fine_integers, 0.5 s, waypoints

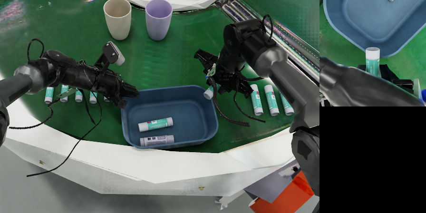R 398 -193 106, 13 0 -99, 68 73 9, 22. L 402 24 67, 10 -79 -61, 87 37 -33, 3. Camera 3 2 730, 47 -7 -88, -3 -100 6
39839,-19294,10577,11104,28122,767,2220,40218,2402,6722,11810,21240,-9659,321

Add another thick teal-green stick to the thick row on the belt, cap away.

39979,-27466,8769,1307,30646,-65,1718,40256,2406,6719,11918,21176,-9734,0
